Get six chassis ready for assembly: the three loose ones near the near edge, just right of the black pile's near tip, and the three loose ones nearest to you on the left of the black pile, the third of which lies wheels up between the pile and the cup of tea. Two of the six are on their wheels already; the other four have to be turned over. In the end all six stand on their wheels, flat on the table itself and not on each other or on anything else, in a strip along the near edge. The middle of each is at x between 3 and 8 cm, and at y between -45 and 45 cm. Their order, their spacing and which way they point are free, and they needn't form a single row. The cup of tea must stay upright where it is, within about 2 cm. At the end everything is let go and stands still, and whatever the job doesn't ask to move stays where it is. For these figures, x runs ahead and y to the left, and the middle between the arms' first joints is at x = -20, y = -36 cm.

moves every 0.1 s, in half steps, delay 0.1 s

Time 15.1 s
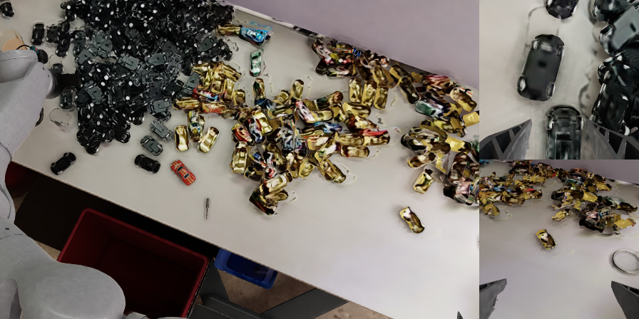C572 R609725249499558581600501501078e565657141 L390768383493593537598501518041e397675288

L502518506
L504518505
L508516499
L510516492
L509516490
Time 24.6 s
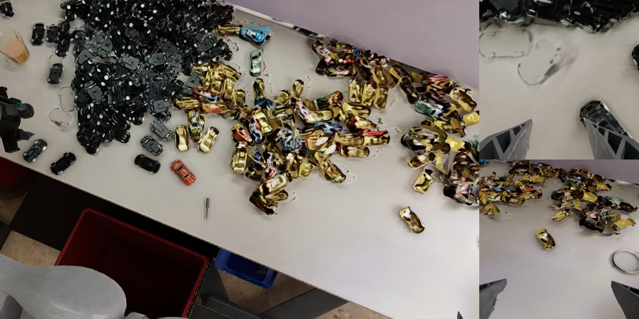C572 R609725249499558581600501501078e565657141 L378758356512596525518522404040e384653276

L507500527505536513500
L508500529507536513500
L508500529507536513500
L508500529506536511500
L508500529506534511500
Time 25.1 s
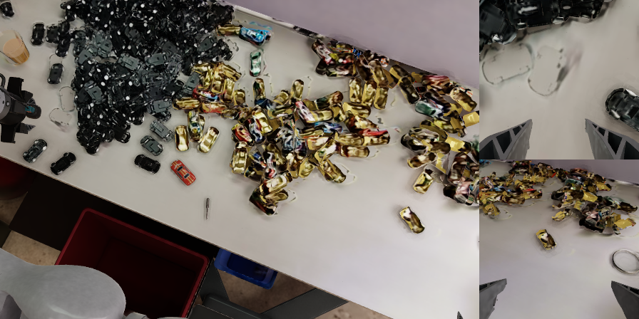C572 R609725249499558581600501501078e565657141 L379758362509596525482526405040e386657279

L506500530507534513500
L508500529507536513500
L507502527505536513500
L507502525505536513500
L507502527507536513500
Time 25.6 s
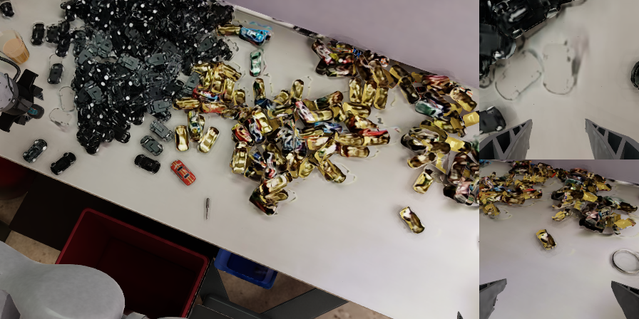C572 R609725249499558581600501501078e565657141 L380759369505596527448526418040e388661282

L507502525505536513500
L506504523505536513500
L507502525504536511500
L504504524505534513500
L507502527505534513500
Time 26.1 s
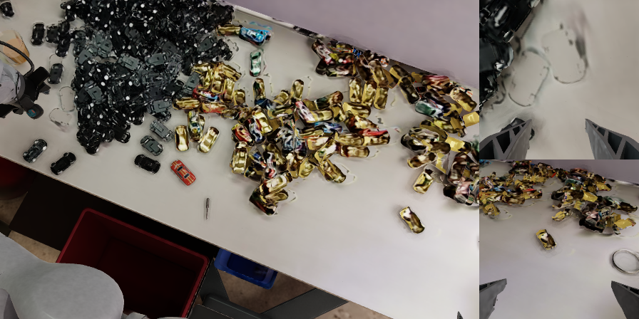C572 R609725249499558581600501501078e565657141 L381759375503595531422521442040e391664285

L508504523505536513500
L507502525504534511500
L503504520504532511500
L505502520503526509500
L502502512501520508500
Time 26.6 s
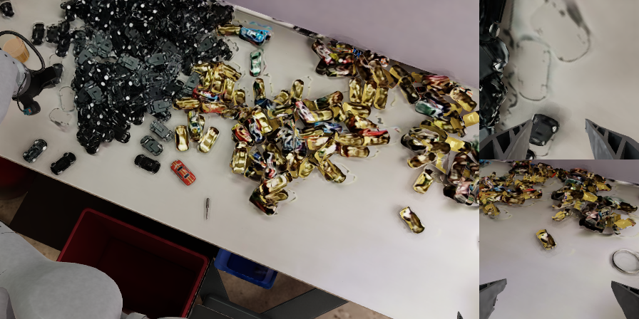C572 R609725249499558581600501501078e565657141 L382759381502594533406513469040e394666288

L504500511502516506500
L503502509502516506500
L501502510503518508500
L502502512503518508500
L502502512502516506500
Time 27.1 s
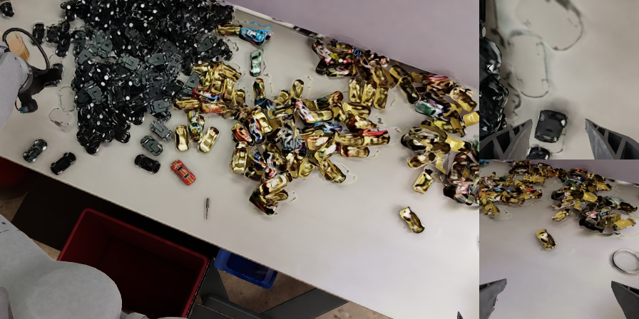C572 R609725249499558581600501501078e565657141 L383760384501594535401507485040e395667290

L503502514502516506500
L500502513503518508500
L502500512503518508500
L502500512503516508500
L502502512502516506500
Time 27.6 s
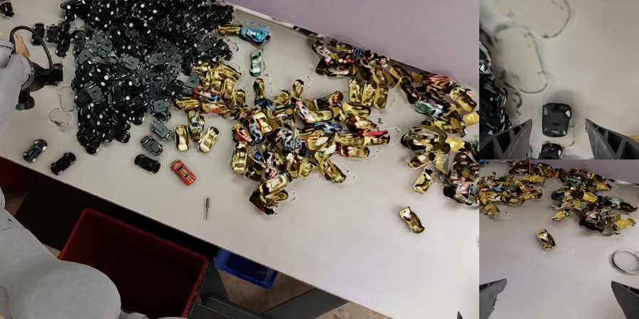C572 R609725249499558581600501501078e565657141 L383760387501593537400501500040e397667292

L500502506501510504500
hold
hold
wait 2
L500518506516504498500
L501538515531508498500
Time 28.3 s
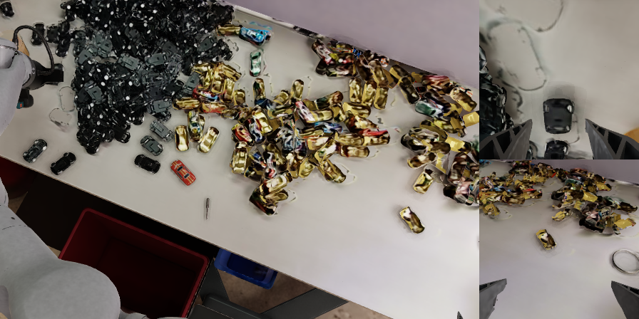C572 R609725249499558581600501501078e565657141 L384760390503590543400501506040e399668293

L496550499517506500500
L499544496
L503532503
L503524503
L501512502500500500495
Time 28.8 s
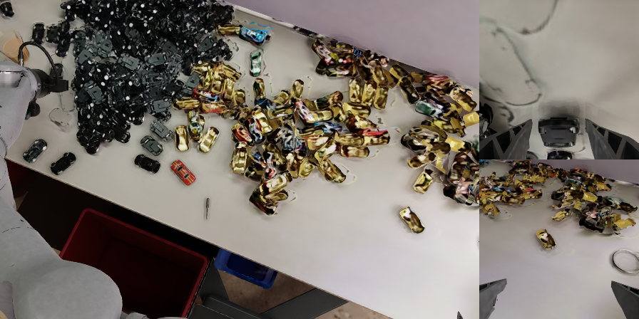C572 R609725249499558581600501501078e565657141 L384769391504587550400500508040e400673293

L501504502500500500495
L500500500500500500481
L502502499500500500483
L502502499500500500490
L499502498498500501490
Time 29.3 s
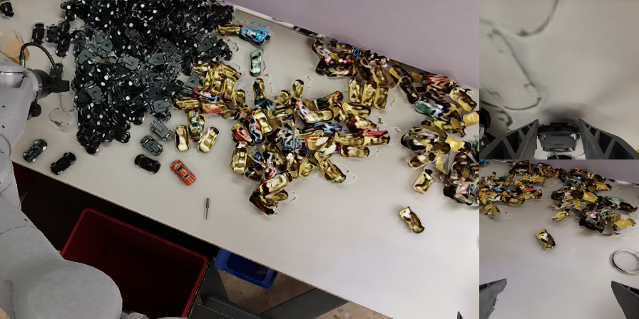C572 R609725249499558581600501501078e565657141 L384770391504586550400500508030e401673293

L499500498498500501490
L501484496
L501468491
L498452494493490487490
L499446498487478475490
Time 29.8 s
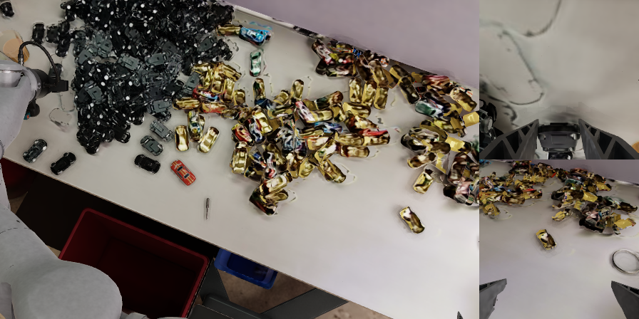C572 R609725249499558581600501501078e565657141 L384765389505588547400503506030e398670292

L504442499486474473490
L507444491484474474490
L512450481484476474490
L515454478486476473490
L508472487493486486490
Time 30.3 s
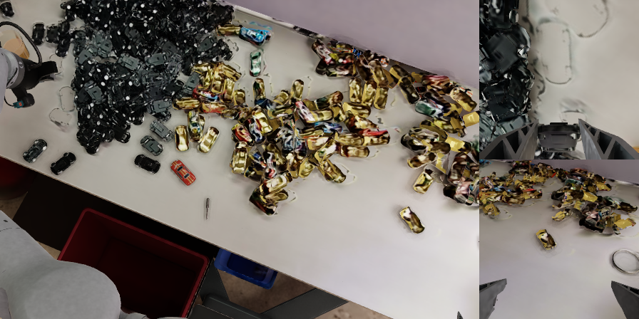C572 R609725249499558581600501501078e565657141 L387753384518592536406527480030e396665291

L501490497
hold
hold
L499496503
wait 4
L507494485492490488490
L518488468484480478490
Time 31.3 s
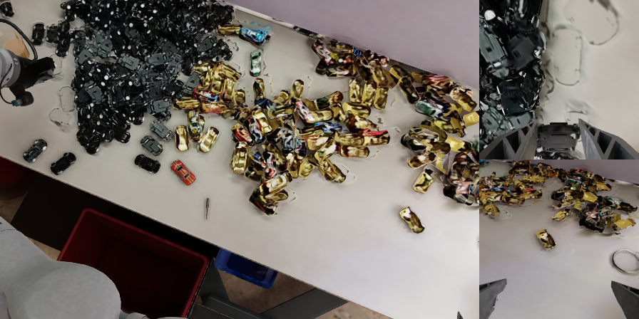C572 R609725249499558581600501501078e565657141 L388752383522592534408531475030e394664289

L518486462483476476490
L522488460482476474490
L521492459482476474490
L521494459482478474490
L521498457481478475490
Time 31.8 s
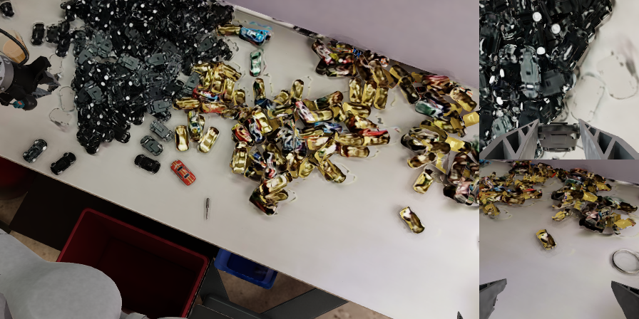C572 R609725249499558581600501501078e565657141 L394748373537589526426545450030e390661286

L521500457481478475490
L520504455481478477490
L520504455481478477490
L520504455481476475490
L520506455481476475490
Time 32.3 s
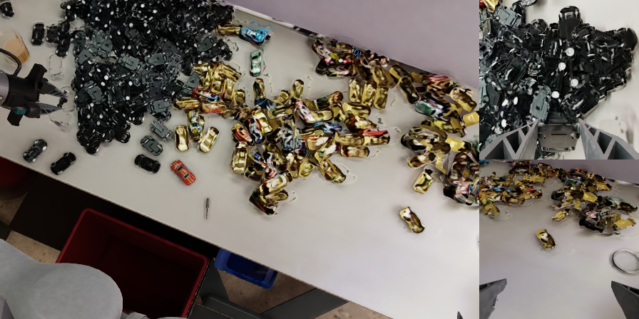C572 R609725249499558581600501501078e565657141 L401747364553582523452551428030e387659282

L518508454481478477490
L519508453481478477490
L519508451479476476490
L519508451479476476490
L519510453481476475490
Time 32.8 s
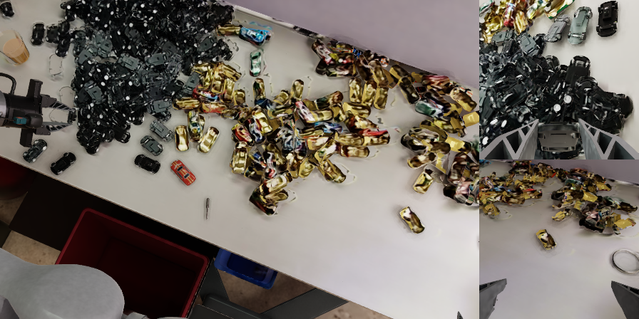C572 R609725249499558581600501501078e565657141 L407746354567571524482546413030e385656278

L519510451481478475490
L519514451479478476490
L519514453479476476490
L521518450479476476490
L521520450479478476490
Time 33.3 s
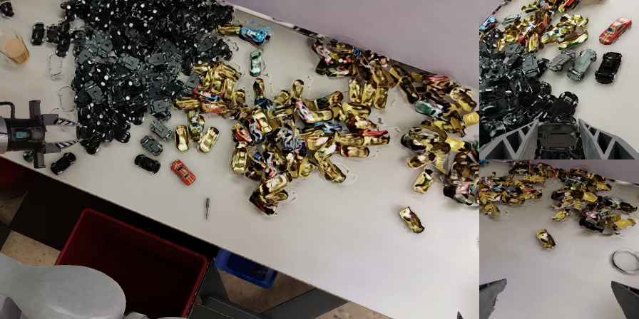C572 R609725249499558581600501501078e565657141 L413748344576557529512532406030e383654275

L520524455481478475490
L521526457481478475490
L520534455478478474490
L519536457480476473490
L510542463481478477490
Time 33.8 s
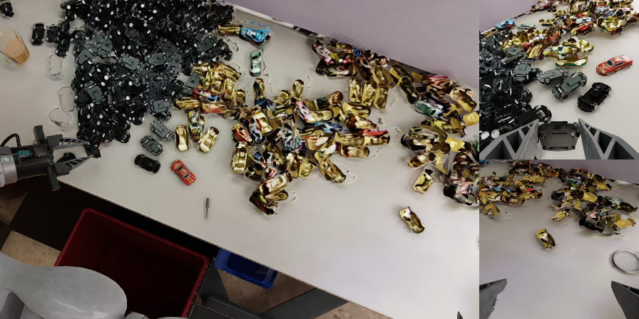C572 R609725249499558581600501501078e565657141 L418753336581543539538511408030e384657275

L504546465482482479490
L488540472490490489506
L478534474495498498500
L467528480
L467528480
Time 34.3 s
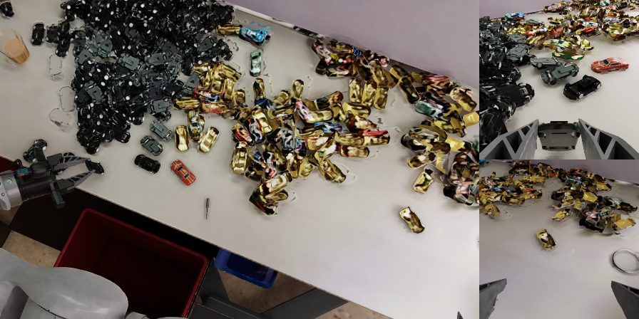C572 R609725249499558581600501501078e565657141 L415760330582538542545501411030e385664275

L468538482491498516500
L472548480482498532500
L485536488480500534500
L492534490480500534500
L498518494490500519514
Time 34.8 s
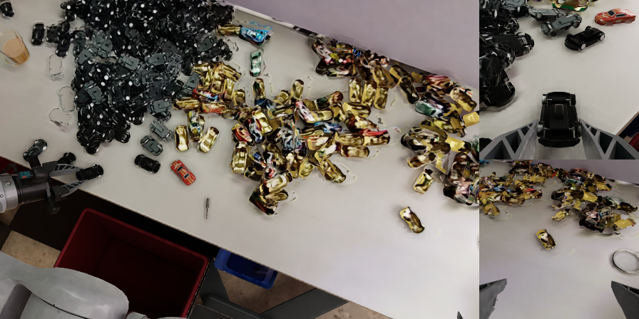C572 R609725249499558581600501501078e565657141 L408771327569563536546501411030e384660274

L503502497497500503511
L496486495490500514506
L491468493483500529500
L492450501485500535500
L496450499485500535500
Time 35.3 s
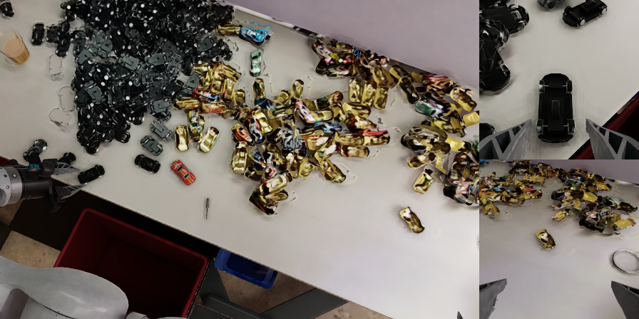C572 R609725249499558581600501501078e565657141 L406767325555579528546499411041e382648272

L497450499484500533500
L496452499484500533500
L501470502491502518500
L506486504
hold
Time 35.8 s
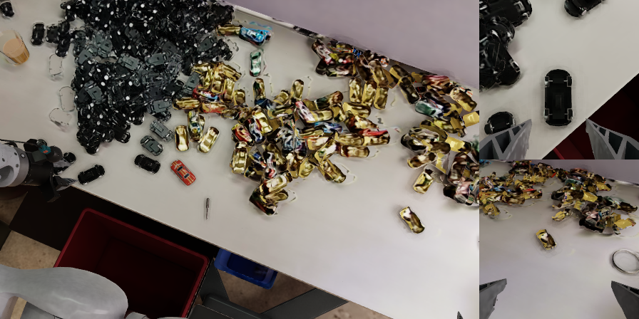C572 R609725249499558581600501501078e565657141 L405758325537591519546500411041e382635269

hold
hold
L521502505501514510500
L541502513502528518500
L560498521504532518500
L558500520504532518500
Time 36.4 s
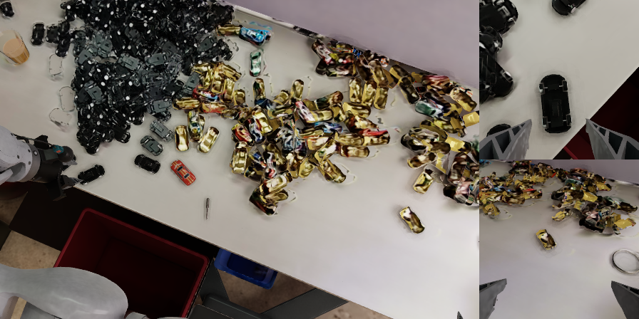C572 R609725249499558581600501501078e565657141 L410759327529595515531505405041e382637270

L559500517504534518500
L560500519504534518500
L562500519502532518500
L562500519502532518500
L564500520503534516500
